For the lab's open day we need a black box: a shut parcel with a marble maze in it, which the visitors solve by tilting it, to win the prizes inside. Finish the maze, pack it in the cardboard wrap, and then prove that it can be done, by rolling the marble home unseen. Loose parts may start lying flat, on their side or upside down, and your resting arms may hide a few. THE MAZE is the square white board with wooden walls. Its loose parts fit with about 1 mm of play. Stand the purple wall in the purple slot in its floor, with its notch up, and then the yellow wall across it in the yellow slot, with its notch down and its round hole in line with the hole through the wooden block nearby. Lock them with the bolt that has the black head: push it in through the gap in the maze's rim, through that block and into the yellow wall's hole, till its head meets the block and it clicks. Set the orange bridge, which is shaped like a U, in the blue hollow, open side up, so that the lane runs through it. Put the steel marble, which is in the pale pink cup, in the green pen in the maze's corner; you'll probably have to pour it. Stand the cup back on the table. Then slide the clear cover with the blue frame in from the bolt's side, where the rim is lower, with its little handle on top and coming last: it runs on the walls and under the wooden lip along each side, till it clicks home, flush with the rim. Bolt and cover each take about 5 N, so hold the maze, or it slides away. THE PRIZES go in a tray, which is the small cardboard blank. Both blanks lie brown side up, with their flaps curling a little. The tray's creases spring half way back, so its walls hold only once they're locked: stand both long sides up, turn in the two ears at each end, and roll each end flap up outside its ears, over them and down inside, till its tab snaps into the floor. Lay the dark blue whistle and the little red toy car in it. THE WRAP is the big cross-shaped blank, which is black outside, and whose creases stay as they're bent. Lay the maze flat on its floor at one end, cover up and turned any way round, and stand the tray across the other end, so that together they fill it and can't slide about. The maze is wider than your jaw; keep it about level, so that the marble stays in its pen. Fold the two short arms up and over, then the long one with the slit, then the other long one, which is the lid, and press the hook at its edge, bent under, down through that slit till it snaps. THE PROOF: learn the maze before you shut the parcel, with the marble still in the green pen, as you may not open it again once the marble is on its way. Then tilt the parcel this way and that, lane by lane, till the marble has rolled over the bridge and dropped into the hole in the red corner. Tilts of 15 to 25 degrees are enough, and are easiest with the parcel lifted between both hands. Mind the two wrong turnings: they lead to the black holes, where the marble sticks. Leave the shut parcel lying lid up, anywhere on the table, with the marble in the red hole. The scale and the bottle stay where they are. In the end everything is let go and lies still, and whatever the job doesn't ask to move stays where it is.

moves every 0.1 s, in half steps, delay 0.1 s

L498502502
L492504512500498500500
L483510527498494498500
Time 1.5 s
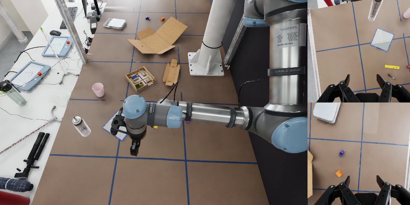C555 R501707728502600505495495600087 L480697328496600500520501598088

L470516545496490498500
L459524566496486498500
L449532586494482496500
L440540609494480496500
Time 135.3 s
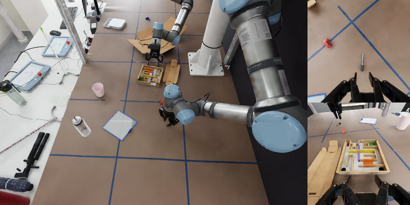C555 R496753512487581442402500522079 L519745381500600500573500432043

R504506494
R502506492
R502504490
R502504490
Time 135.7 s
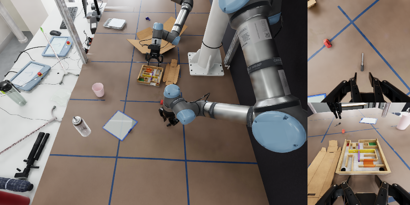C555 R496754512487581442402500522079 L519745381500600500573500432043

R502504490
R504504492
R504504494
R504504496
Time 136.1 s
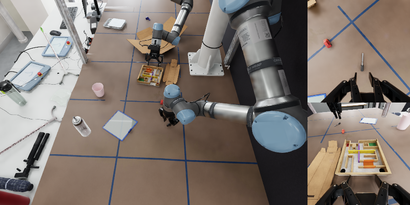C555 R496754511487581442402500522079 L519745381500600500573500432043

R504504498
R504504498
R504502498
hold
hold
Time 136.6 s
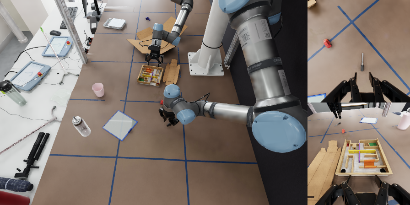C555 R497754511487581442402500522079 L519745381500600500573500432043

hold
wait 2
L500508500500500500493
L502516500500500500493
L502522502500502500493
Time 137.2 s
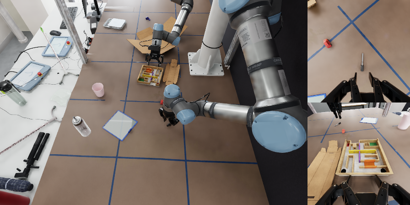C555 R497755511487581442402500522079 L520745381500600500573500432043

L502524504
L502524504
L502522504
L502522504
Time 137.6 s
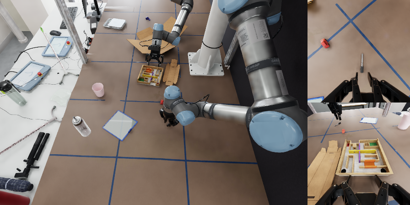C555 R497754511487581442402500522079 L520747381501600500573500431036

L500520504
L500518504
L500516504
L500514502
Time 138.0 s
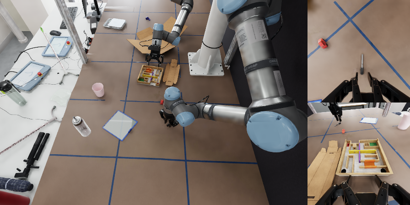C555 R497754510487581442402500522079 L520750381501600500573500431036

L500514502
L500512502
L498510502
L498510502
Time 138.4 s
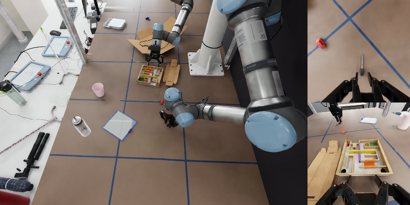C555 R497754510487581442402500522079 L521751381501600500573500431036

L498510502
L498510502
L498510502
L498508502
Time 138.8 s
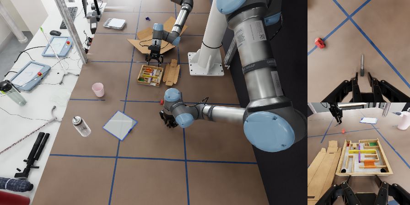C555 R497754511487581442402500522079 L520752381501600500573500431036

L498508502
L500508502
L500508502
L500508502
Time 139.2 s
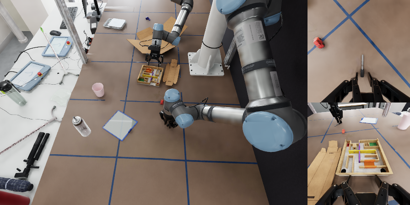C555 R497754511487581442402500522079 L520753381501600500573500431036

L498508502
L498506502
L498504502
hold
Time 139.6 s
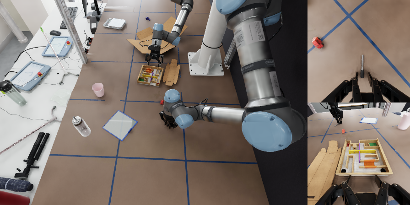C555 R497754511487581442402500522079 L521754381501600500573500431036

hold
hold
L500500502500502502464
L500500502500502502464
L500500502500502500464
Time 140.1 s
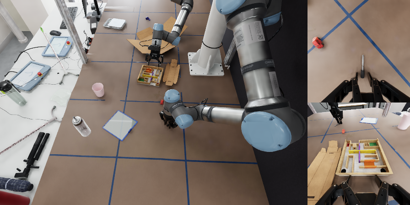C555 R497754511487581442402500522079 L520755381500600500572500431036

hold
L500498498500500500474
L500498498500500500488
L500498498500500500489
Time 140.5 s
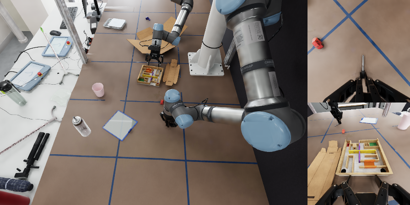C555 R497754511487581442402500522079 L520754381500600500572500431012

L500498498500500500489
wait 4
L500488500
L500476502
L500466502
L500458502
L500454500
L500454500
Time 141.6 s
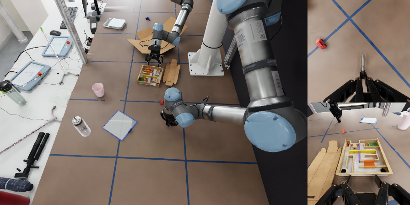C555 R497754511487581442402500522079 L520751381500600500572500431011

L500466500
L500476500
L500486500
L500494500
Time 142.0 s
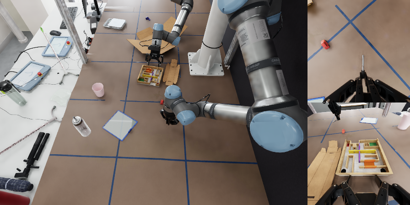C555 R497754511487581442402500522079 L520746381500600500572500431011

hold
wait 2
L491502516500496500490
L468508557500486500490
L437510619502472500490
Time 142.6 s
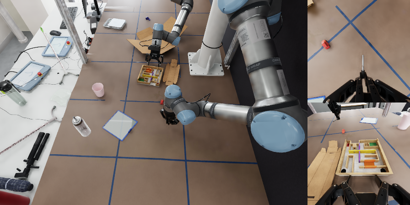C555 R497754511487581442402500522079 L520746381500600500572500431011

L406508692504458498490
L382496755506444498490
L403494716504454498490
L398476744504448498490
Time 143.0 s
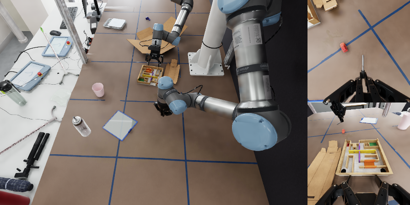C555 R497754511487581442402500522079 L511747401501600501582500442011

L402456758504444496490
L424460707504456498490
L429446715504454496490
L440440697504458498490
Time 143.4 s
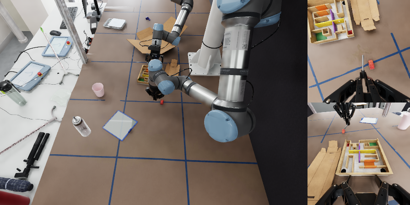C555 R497754511487581442402500522079 L499743429501600503592500461011

L453444664502464498490
L467458617502474498490
L481472573500484498490
L490486538500490498490
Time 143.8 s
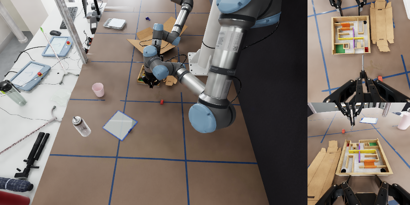C555 R497754511487581442402500522079 L493737449502600505597500475011

L495494518
L496498508
L498500504
hold
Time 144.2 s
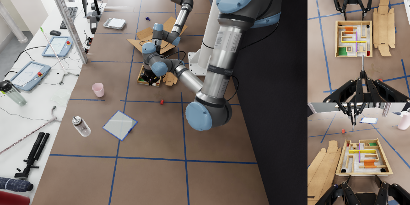C555 R497754511487581442402500522079 L492735452502600505598499478011

hold
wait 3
L500512500
L500524502
L500534502
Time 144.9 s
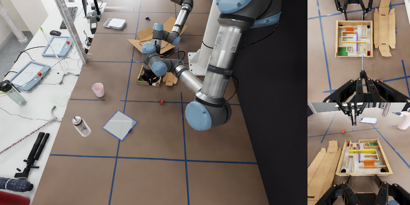C555 R497754511487581442402500522079 L492736452502600505598499479011

L502540504502502502490
L502542506
L502540506
L502538504
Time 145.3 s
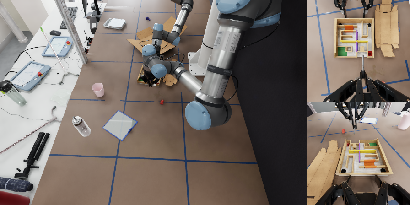C555 R497754511487581442402500522079 L492740453502600505598500478011

L504536504
L504532504
L502530504
L502526506
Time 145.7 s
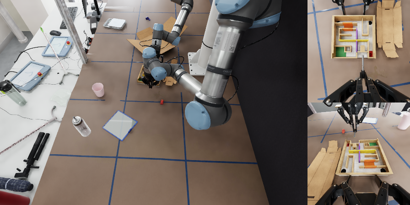C555 R497754511487581442402500522079 L492744453501600505598500478011

L502524506
L502520506
L502518504
L502518504
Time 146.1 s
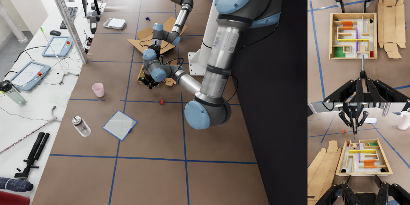C555 R497754511487581442402500522079 L492747453501600505598500478011

L502516504
L502514504
L502512504
L502512504
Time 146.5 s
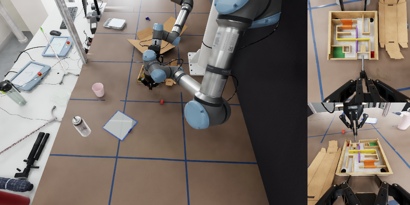C555 R497754511487581442402500522079 L492749453501600505598500478011

L502510504
L504510504
L504510504
L504510504
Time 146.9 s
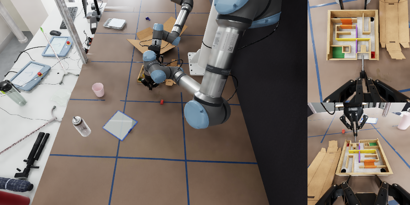C555 R497754511487581442402500522079 L492750454501600505598500478011

L502508504
L502508504
L502508506
L502508506
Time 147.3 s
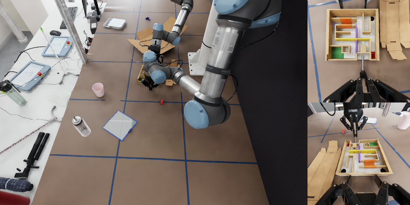C555 R497754511487581442402500522079 L492751454501600505598500478011

L502508506
L504508506
L504506506
L504504504
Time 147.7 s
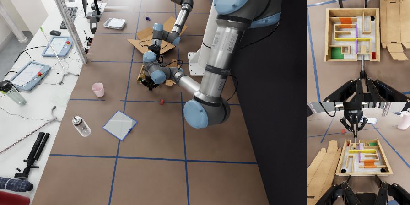C555 R497754511487581442402500522079 L492752454501600505598500478011

L502502504
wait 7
L502500504
L504500510
L507500516
L507500522
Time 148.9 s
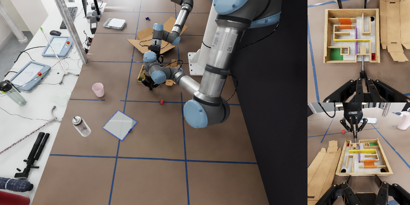C555 R497754511487581442402500522079 L493752455501600506597500478011

L507500528
L507498530
L507498526
L507498526
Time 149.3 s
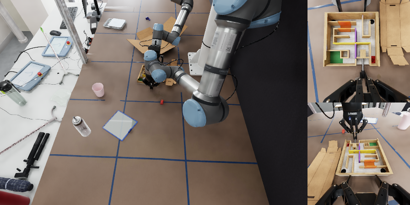C555 R497754511487581442402500522079 L494752458501600505597500478011

L507498526
L507498526
L507498524
L505498524
